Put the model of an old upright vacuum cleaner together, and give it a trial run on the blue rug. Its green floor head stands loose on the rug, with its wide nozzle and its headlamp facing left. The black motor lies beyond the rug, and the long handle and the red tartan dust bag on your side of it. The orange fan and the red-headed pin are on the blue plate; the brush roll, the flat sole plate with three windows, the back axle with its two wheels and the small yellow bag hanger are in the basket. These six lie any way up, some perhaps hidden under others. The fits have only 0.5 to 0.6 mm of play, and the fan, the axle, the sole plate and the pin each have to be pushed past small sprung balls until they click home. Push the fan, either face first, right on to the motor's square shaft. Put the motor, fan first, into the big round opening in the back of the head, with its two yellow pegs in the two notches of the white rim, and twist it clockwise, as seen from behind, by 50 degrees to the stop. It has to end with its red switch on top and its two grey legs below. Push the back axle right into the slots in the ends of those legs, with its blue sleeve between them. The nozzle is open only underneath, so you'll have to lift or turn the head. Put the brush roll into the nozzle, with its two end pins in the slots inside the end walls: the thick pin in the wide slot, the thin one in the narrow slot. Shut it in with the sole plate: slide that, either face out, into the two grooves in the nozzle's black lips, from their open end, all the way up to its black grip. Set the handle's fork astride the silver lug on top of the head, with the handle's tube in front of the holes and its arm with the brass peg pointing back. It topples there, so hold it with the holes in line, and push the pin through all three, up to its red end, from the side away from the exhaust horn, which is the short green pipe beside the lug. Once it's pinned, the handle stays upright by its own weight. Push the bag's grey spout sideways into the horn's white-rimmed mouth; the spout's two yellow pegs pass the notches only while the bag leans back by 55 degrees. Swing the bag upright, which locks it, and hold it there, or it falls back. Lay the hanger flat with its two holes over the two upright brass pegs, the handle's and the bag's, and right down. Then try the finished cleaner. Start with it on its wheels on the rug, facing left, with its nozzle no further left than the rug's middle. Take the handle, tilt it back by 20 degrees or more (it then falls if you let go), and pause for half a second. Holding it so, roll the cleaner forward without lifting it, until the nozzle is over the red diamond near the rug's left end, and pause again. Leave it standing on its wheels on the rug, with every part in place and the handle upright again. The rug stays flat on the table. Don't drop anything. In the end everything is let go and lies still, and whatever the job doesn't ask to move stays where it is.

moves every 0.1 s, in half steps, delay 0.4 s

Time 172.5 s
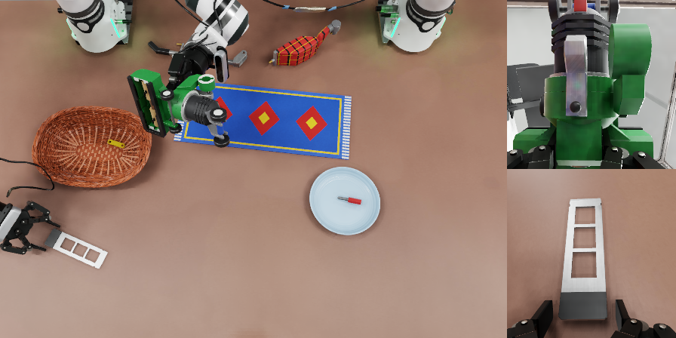C570 R353760291554581478461501408068e330634400 L448687361477465409496407537041e557637443

R501496506
R498496506
R498496506
R498496506
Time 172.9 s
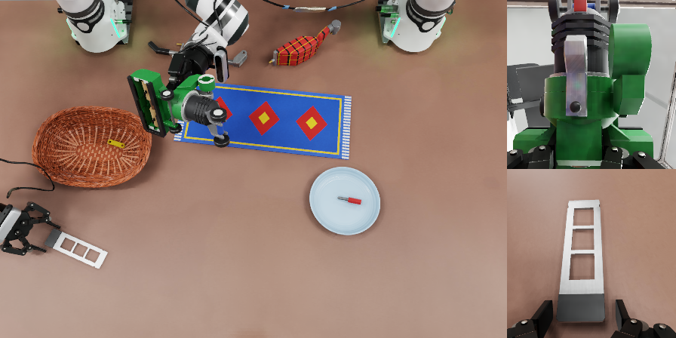C570 R354759291555581478461501408068e330634399 L448687361477465409496407537041e557637443

R498496506
R498496506502500501460
R498496506502500501460
R501498506500500500460
R501500506501500498460
R501500506501500498460
R502500504501500498460
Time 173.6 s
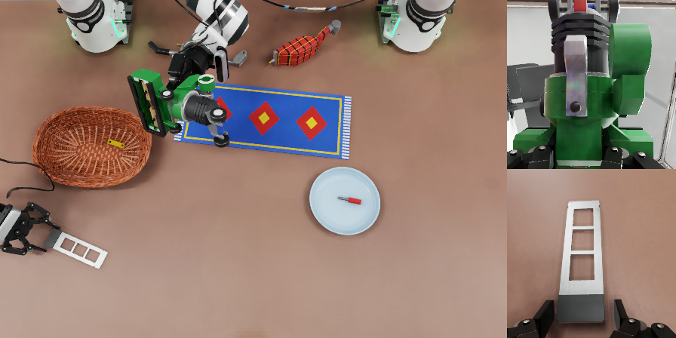C570 R354759290554581478461500408058e330634399 L448687361477465409496407537041e557637443

R502500504
hold
hold
hold
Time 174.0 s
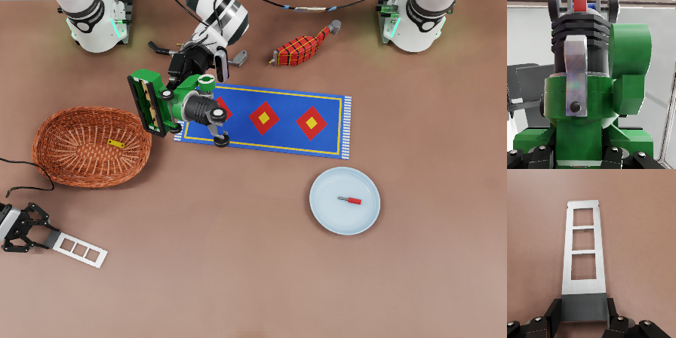C570 R353759291554581478461501408050e330634400 L448687361477465409496407537041e557637443

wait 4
R501482498
R501466498
R500426497
R500392497
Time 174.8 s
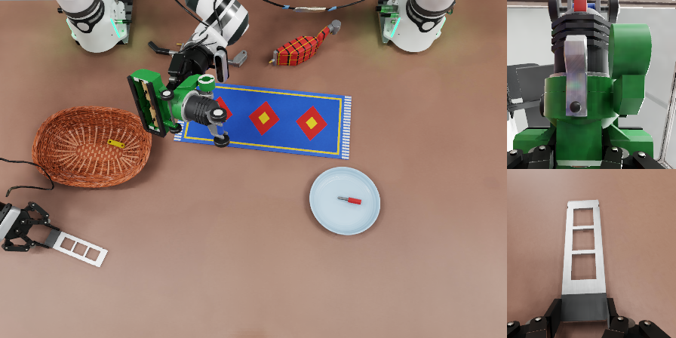C570 R354759291555581478461501408050e330633400 L448687361477465409496407537041e557637443

R498368499
R499358502
R499400504
R499444504
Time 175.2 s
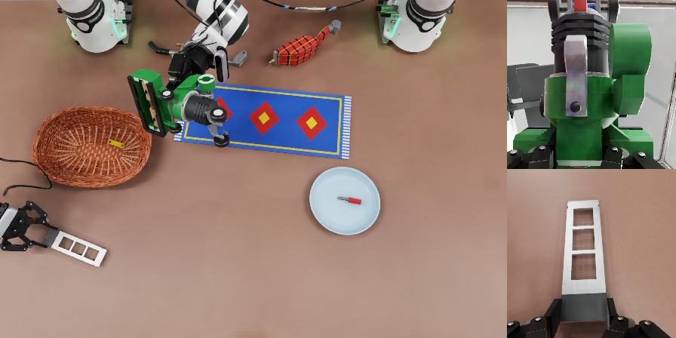C570 R354754291555581479462502408050e330631401 L448687361477465409496407537041e557637443

R500482503
hold
R501506493
R499502489
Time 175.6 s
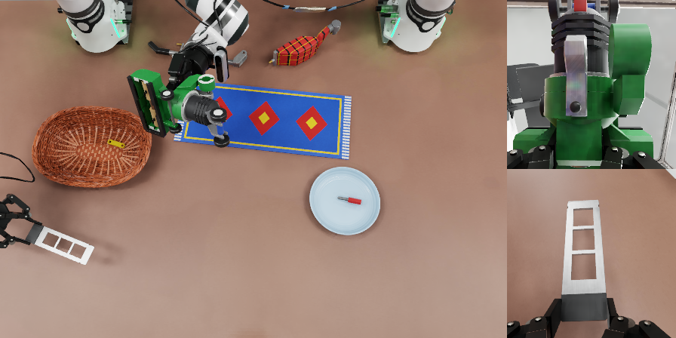C570 R354736291555581479462502408050e333622407 L448687361477465409496407537041e557637443

R499498486
R499498486
R500498487
R502500488
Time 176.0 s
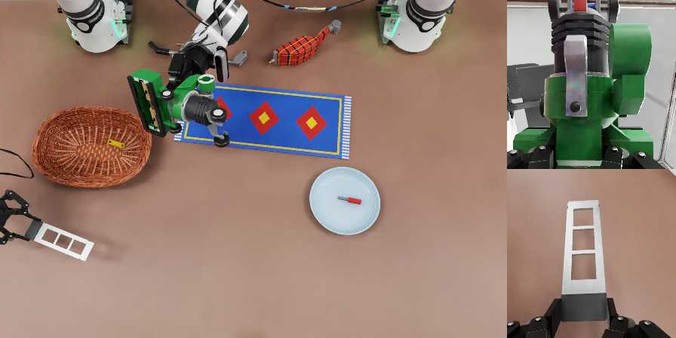C570 R354735293555581480462503408050e334620408 L448687361477465409496407537041e557637443

R502500491
R502500491
R501500493
R501500496
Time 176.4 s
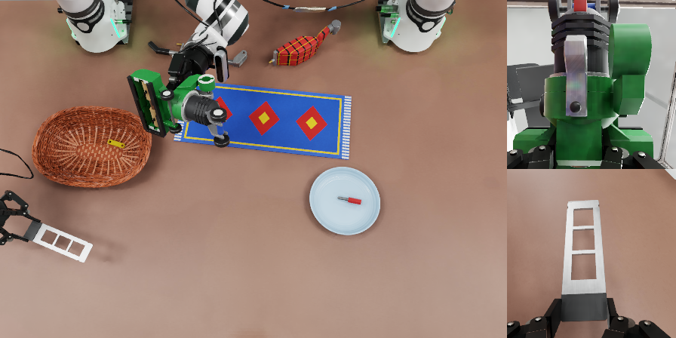C570 R353735292555581479461502408050e334620408 L448687361477465409496407537041e557637443

hold
hold
hold
hold
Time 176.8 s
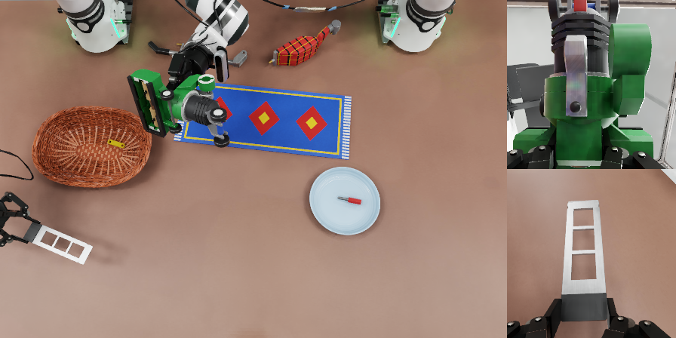C570 R354735291555581478461502408050e334620408 L448687361477465409496407537041e557637443

R508490509503502500490 L498500499
R513480519507504501490 L497502497
R525460536514510499490 L497502497
R534440553523516498490 L495502496
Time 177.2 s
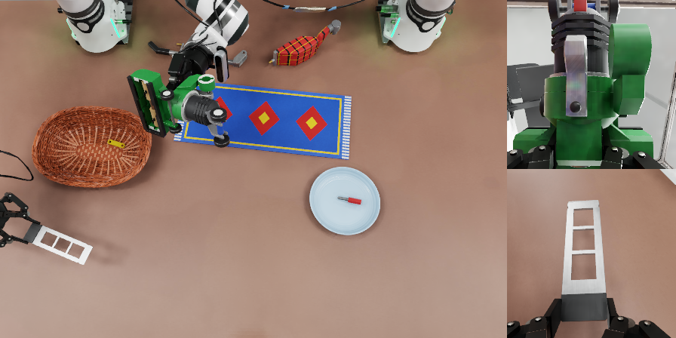C570 R354735291555581478461501408050e333620407 L448687361477465409496407537041e557637443

R536432563526518500490 L495502496
R537424574529520503490 L495502496
R540422581530520504490 L497502495498500499490
R540424587532522502490 L497502495
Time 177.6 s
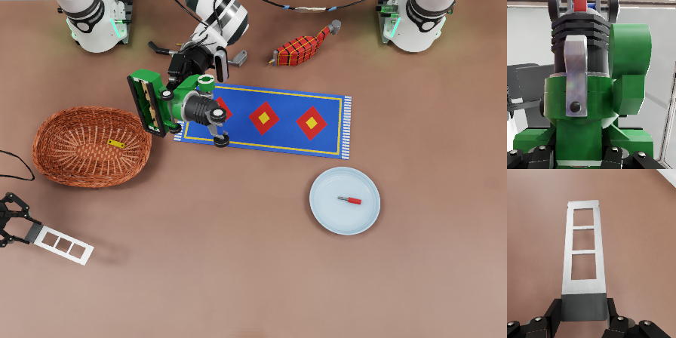C570 R356733291556580478460503409050e334619408 L447687361477465409496407537041e556637443

R527444574526518503490 L497502495
R525446574525520505490 L495500496
R526444576527522504490 L494500498
R531438582530524504490 L494500498498500496490
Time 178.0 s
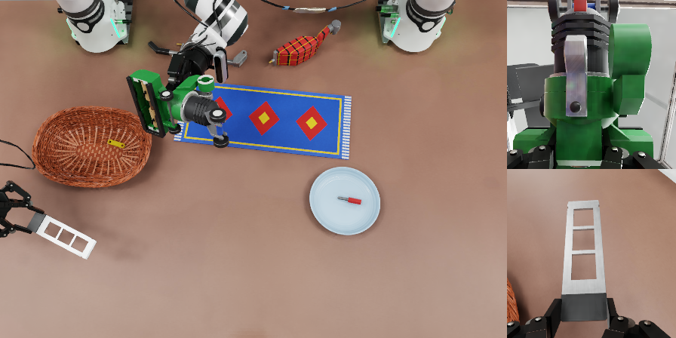C570 R362723297556581483453514413050e339613413 L447687360477464409496407537041e556637442

R524450569525518505490 L496500499
R524444571525518505490 L497500497
R527442574526522506490
R531436579529524506490
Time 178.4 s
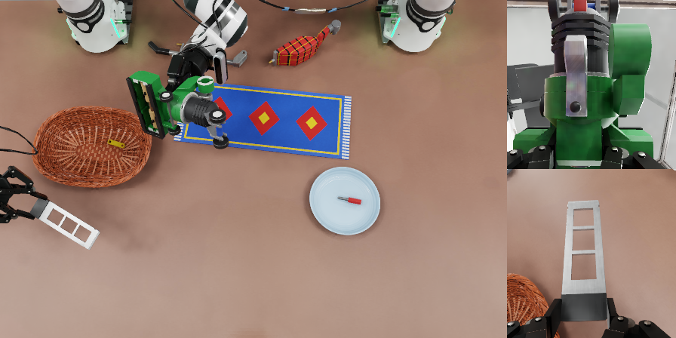C570 R368714304556582488447524418050e344606418 L447687360477464410496407538041e556638442

R523450567523520506490
R524446569523520506490 L498500499
R526444573525522507490
R531436579528526507490 L498502496
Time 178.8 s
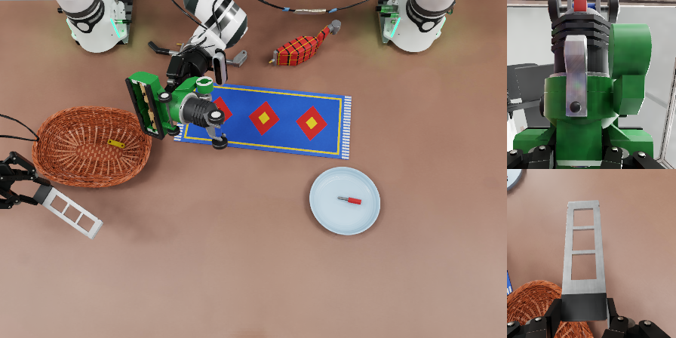C570 R373706311555583493442532425050e349601424 L446688359476464410496408538041e556638442

R521450566522522508490
R523448567522522508490
R524446571525524507490 L498500496
R529438578528526507490 L497500497498500499490
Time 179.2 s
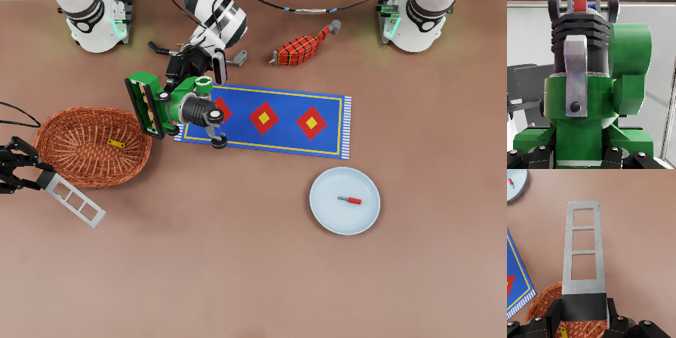C570 R378698317554584497436539433050e353598430 L446687359476464410495408538041e556638442

R522452565522520508490
R522450565521522509490 L500502497
R526446570524524509490 L500502497
R529440575528526510490
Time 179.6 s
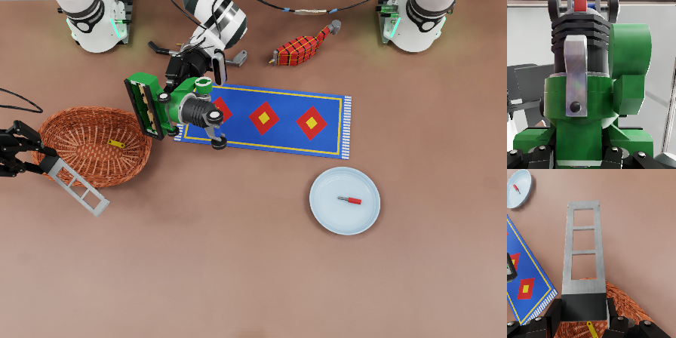C570 R383690324554584501431545443050e358595436 L446688359476464410495408538041e556639442

R519454565522522511490
R521450563522522511490 L498500499
R524446566522524511490 L497500497
R527438571525528510490 L497500497500500497490
